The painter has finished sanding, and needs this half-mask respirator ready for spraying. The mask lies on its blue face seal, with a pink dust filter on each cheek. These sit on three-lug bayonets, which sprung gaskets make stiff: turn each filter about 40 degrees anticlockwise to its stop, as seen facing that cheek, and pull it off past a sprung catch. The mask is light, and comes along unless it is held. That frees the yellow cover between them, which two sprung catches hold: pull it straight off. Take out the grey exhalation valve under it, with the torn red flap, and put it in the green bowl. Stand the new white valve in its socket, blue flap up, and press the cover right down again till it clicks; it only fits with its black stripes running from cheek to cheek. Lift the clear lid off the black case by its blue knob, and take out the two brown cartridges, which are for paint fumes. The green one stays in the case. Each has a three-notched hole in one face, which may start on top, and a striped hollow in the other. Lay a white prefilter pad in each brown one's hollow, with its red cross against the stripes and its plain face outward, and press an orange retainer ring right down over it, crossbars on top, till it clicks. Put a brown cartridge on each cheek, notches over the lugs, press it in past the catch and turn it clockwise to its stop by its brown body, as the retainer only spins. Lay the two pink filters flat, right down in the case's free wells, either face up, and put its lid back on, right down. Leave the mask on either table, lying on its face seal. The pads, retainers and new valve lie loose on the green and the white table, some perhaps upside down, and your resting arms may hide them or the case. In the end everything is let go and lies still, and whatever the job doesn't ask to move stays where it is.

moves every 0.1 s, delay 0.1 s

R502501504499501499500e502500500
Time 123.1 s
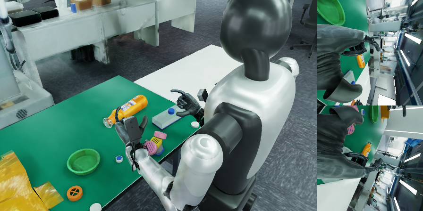C535 R526656485407482467476460588103e620674455 L477647451538457582589494456096e521668366

R509505513494503497500e508500498
R519510526489506495500e517500496
R529515536485508492500e525500495
R538517541481509490500e532498493
R547519541479509490500e537496492
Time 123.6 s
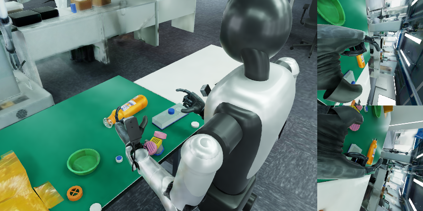C535 R537661499403486481483484597103e629673453 L477647451538457582589494456096e521668366

R553518538478508489500e541493491
R556515532478507489500e543490491
R556510524480505489500e543487491
R553506515481502489500e542485491
R547500507483500490500e540483493
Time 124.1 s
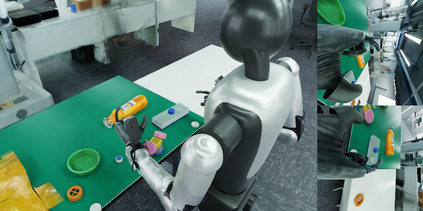C535 R564667514400500494494526596103e648669449 L477647451538457582589494456096e521668366

R540496500486497491500e536482494
R532495494488496491500e531482495
R525494492490496492500e525484496
R517494492493496494500e519487498
R510497495497498497500e511492499
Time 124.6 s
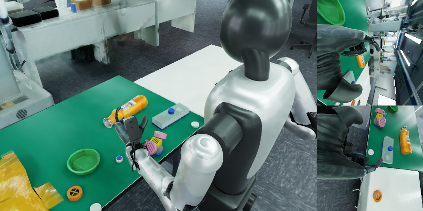C535 R579664512402512487494547588103e662662447 L477647451538457582589494456096e521668366

R504499498e505497499
hold
hold
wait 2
L498502497499499499500e501501498
L492507489497497496500e505503491
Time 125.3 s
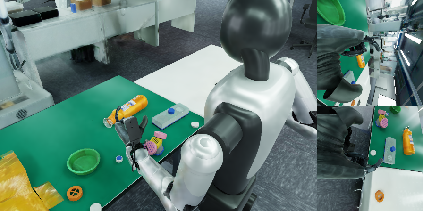C535 R580664511402512486494547588103e664660446 L477647451538457582589494456096e522669364

L484515476494493493500e510505481
L478521463491490490500e516506471
L476525451489488487500e520505462
L477527440487487485500e524503455
L482527433485488484500e527499451
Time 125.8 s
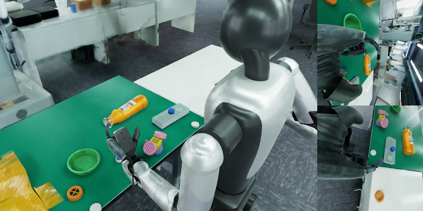C535 R580664511402512486494547588103e664660446 L465656431514466593592470475096e529670350

L488523429485489484500e529494449
L495517429485491485500e529489448
L501510433485492485500e527484449
L507504440485494486500e525480452
L512499449486497488500e522478457
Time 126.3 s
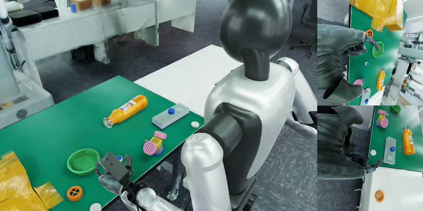C535 R580664511402512486494547588103e664660446 L462663397492491599581442501096e542665327

L515496459488499490500e518478463
L515495469491500492500e514479469
L512495479493500493500e510483478
L508497488495500496500e506490487
L503499495e502495494
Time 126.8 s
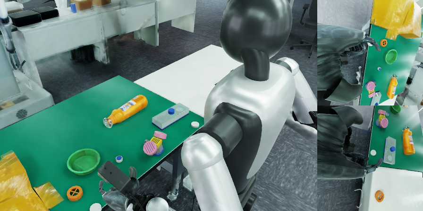C535 R580664511402512486494547588103e664660447 L468660383491507599573432511096e548657313

L501501498
hold
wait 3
R499500501501498500500e501500503
R497498504506495499500e502501511
R494496510513492499500e502503522
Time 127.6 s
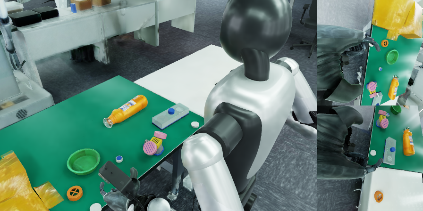C535 R580664512402513483491545589103e665660450 L468660382491508599573432512096e549656312

R491493515519487499500e502503534
R490491519522484498500e501502544
R491488523525481498500e500499551
R493484526527479499500e499495557
R498479530527478498500e498488561
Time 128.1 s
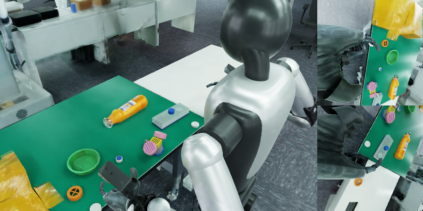C535 R576658521411526462462507592103e665659471 L468660382491508599573432512096e549656312

R503474532526477497500e497481562
R509467534524478497500e495475561
R515459535522479497500e495468557
R521453534518481497500e496463552
R525447530515484497500e497460544
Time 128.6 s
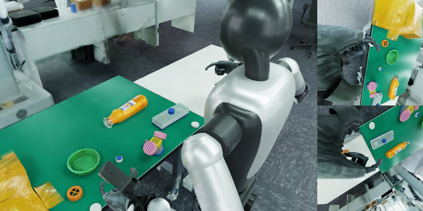C535 R581644535431547445431479569103e664648497 L468660382491508599573432512096e549656312

R527443526512487497500e498458537
R528443520509489498500e499459529
R527446514507492499500e499463522
R523453509505494499500e500469515
R518464505503496500500e500476511
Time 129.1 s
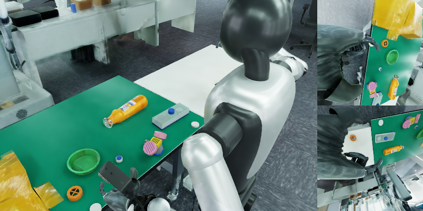C535 R596615544447560440416472546103e664629513 L468660382491508599573432512096e549656312

R511477503e500485506
R504491502e500494503
R501498501
hold
hold
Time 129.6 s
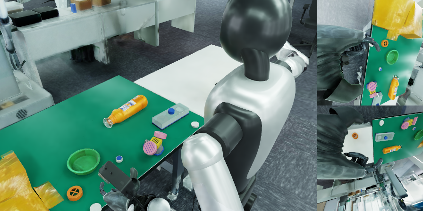C535 R598609545447560440416471545103e664624515 L468660382491508599573432512096e547656311

hold
L498499501500501501500e497501499
L494497503499505506500e489502497
L490494506497509513500e478503494
L484492508495513518500e467503492
L481489508494517521500e458503491
L477485507494520525500e450499490
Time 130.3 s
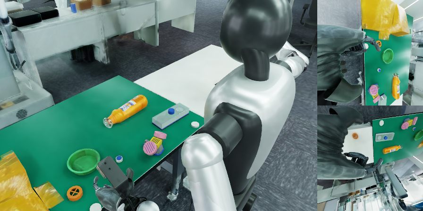C535 R598609545447560440416471545103e664624515 L463658385507513599588452500096e535656308

L474481504494522526500e443495490
L472477499493523526500e440489491
L471471493493523526500e438482492
L470465487493522523500e440475493
L471459481492521520500e443468494
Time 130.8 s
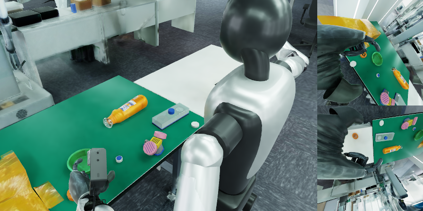C535 R598609545447560440416471545103e664624515 L450646383538533587593491463096e508649304

L473452476493519518500e448463494
L476446472494517514500e455459495
L481443470495514511500e462458496
L486442470496511509500e470459496
L492446473497509507500e478463497
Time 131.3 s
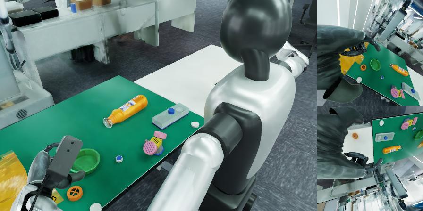C535 R598609545447560440416471545103e664624515 L440620369552550569578506437096e487631302

L496452477499506505500e484468497
L498464483500504503500e490477498
L500479490499503502500e494486499
L500491496e498494500
hold
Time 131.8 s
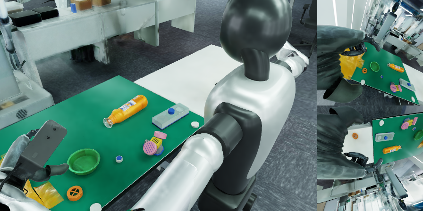C535 R598609545447560440416471545103e664624515 L439604361554554564572509431096e481620301

hold
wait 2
R498506502500501498500e499501500
R492525508499504495500e496509500
R485550514498508490500e491521498
R476573516497511485500e484532496
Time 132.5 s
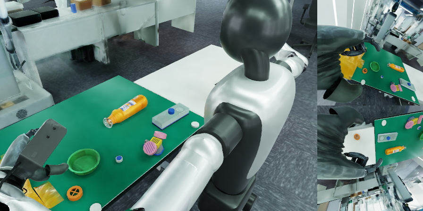C535 R595620549449565443416480551103e660629514 L439604361554554564572509431096e481620301

R467588512497512482500e476539494
R457599504499510479500e468543493
R447602493502507477500e459544491
R438595482505504478500e451541490
R430581473509500480500e445536488
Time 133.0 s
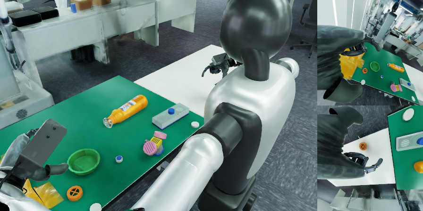C535 R573672550472584453426512566103e644647511 L439604361554554564572509431096e481620301

R425563467514497481500e440529487
R422543465518496485500e439522486
R423523465521495490500e442514485
R429506466521494494500e448508485
R439494471519494498500e456503486
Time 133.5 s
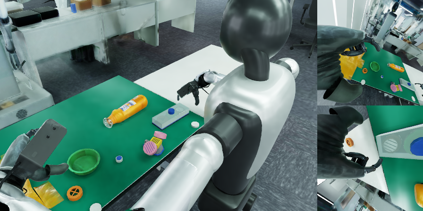C535 R537694535500599485426510567103e618658504 L439604361554554564572509431096e481620301

R453489477515496500500e467501489
R471491485509498501500e481500493
R488496493503499501500e493500497
R497499498
hold
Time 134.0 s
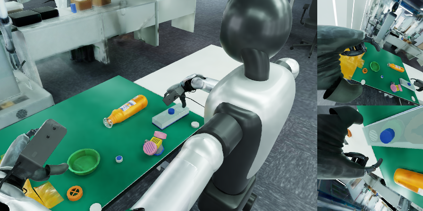C535 R524691529500600500424500565103e607659501 L439604361554554564572509431096e481620301

hold
hold
R498504499500500500460
R498509499500500500460
R498511499500500500476
R498512499500500500493
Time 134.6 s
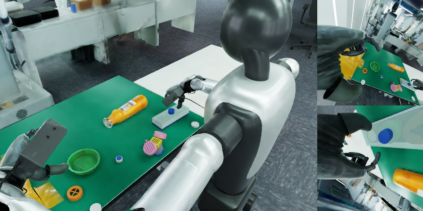C535 R523694529500600500424500565059e606659500 L439604361554554564572509431096e481620301

R498512498
R499512498
R500512499
R500512499
R500512499
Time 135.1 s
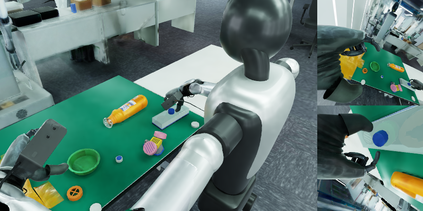C535 R523699529500600500424500565054e605659500 L439604361554554564572509431096e481620301

R500511499
R501507499500500500477
R501503499500499500477
R501501499500499500495
R501502499
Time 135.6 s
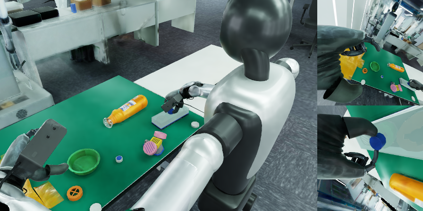C535 R522702529499600500424499565032e605660499 L439604361554554564572509431096e481620301

R501502499
R501502499
R501502499
R501502499
R501499499
R501495499
R501493500
R499491501
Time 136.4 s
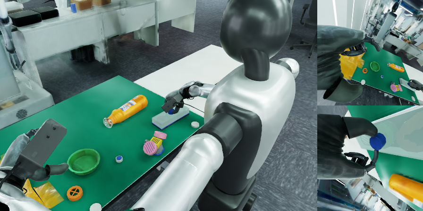C535 R523701528501600500423501564032e605660499 L439604361554554564572509431096e481620301

R498486503
R498482503
R498480504
R498479504e497500498
R498479504e496500497
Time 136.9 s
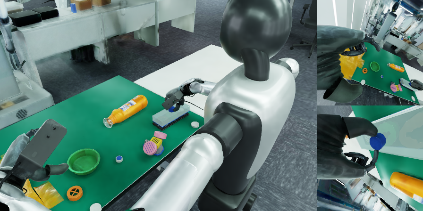C535 R524695529502600500423501564032e606659500 L439604361554554564572509431096e481620301

R496483501
R497490501
R497493502
R497494502
R497494502
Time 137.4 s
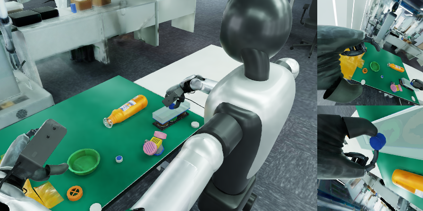C535 R524692528501600500423501564032e605660499 L439604361554554564572509431096e481620301

R497494502
R497494502
R498496501
R499498501
hold
hold
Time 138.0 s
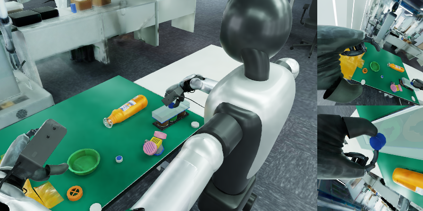C535 R523691529500600500423500564032e605659500 L439604361554554564572509431096e481620301

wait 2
R501499509500503500500e499499501
R507499534502509501500e498496504
R518499563503517501500e497493508
R530501580503522500500e497490512
R540503584502524500500e497487514
R546506575500523500500e498487514
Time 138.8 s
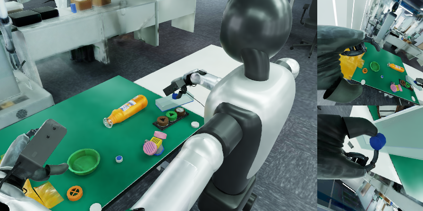C535 R534691559499600504446496584032e603656503 L439604361554554564572509431096e481620301

R544508559499519501500e498488512
R535508540498514501500e499491509
R522506521498508500500e499494506
R509502508500503500500e500497503
R502500503
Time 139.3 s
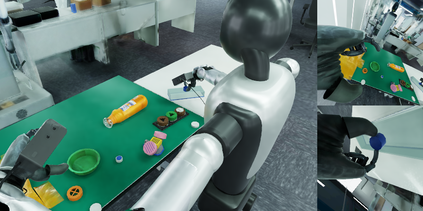C535 R548695577498600503465497594032e602652507 L439604361554554564572509431096e481620301

R502501501
R502501501
R502501501
R502501501
hold
hold
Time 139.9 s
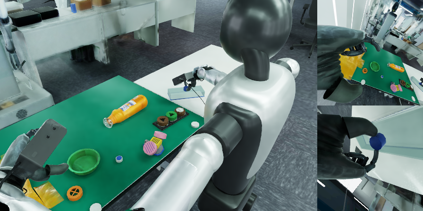C535 R549695578499600503466497594032e602652507 L439604361554554564572509431096e481620301

hold
R500506500
R500512500
R500514499
R498513499
R498511499
R497509498
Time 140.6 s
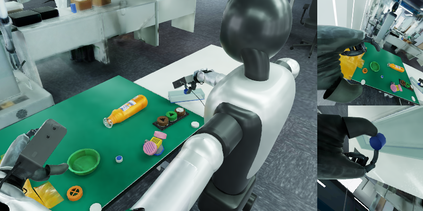C535 R549701578499600503466497594032e602651508 L439604361554554564572509431096e481620301

R497508499
R497505498499500500523
R498501499499500500523
R498500499500500500511
R499501498
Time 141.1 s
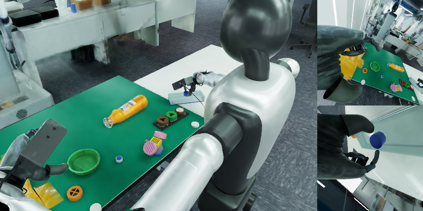C535 R549703578499600503466497594048e601650508 L439604361554554564572509431096e481620301

R499501498
R500503497e503499502
R500502498
R503501501
hold
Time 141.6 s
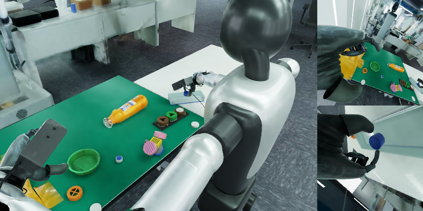C535 R549703578499600503466497594048e601650509 L439604361554554564572509431096e481620301

R499494499499500500534
R499488499499500500534
R500485501500500500516
R501486501
R501486501
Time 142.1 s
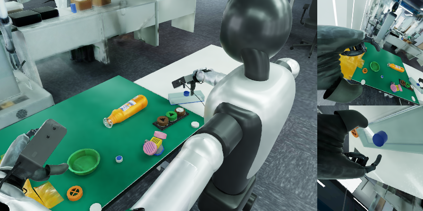C535 R548698578500600502466498594080e602650508 L439604361554554564572509431096e481620301

R500486500
R500488500
R500493500
hold
hold
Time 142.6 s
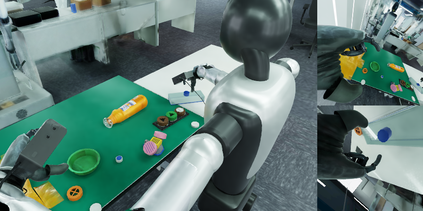C535 R549693578499600502466498594080e604651508 L439604361554554564572509431096e481620301

hold
R497500496501498500500e504502499
R488498483503493500500e510508496
R477500462504487500500e516513493
R472508437502482499500e522516490
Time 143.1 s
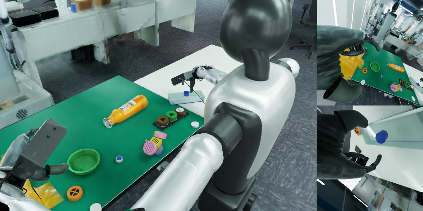C535 R543692570498600506458494590080e607654507 L439604361554554564572509431096e481620301

R474518418498478497500e524517489
R483523417495479497500e521513490
R493518440495486498500e515509493
R500509474498494498500e507504497
R501503494
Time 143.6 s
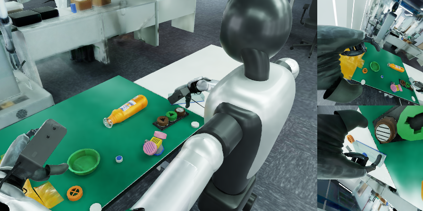C535 R535699539499600500434500575080e615659503 L439604361554554564572509431096e481620301

hold
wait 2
R500507498
R501512497
R501515496
R500516494
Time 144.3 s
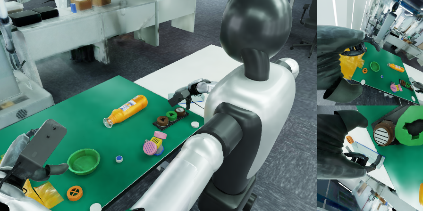C535 R535702539500600501434499576080e615660502 L439604361554554564572509431096e481620301

R499512495
R499511496e496505492
R499511498e495505492
R499513497
R499512498
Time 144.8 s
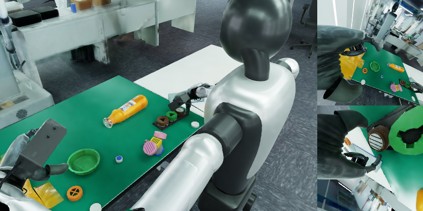C535 R535708538500600500434500575080e614661500 L439604361554554564572509431096e481620301

R499508498
R499503498500500500470
R499500498500500500470
R499500498500500500488
R499501498
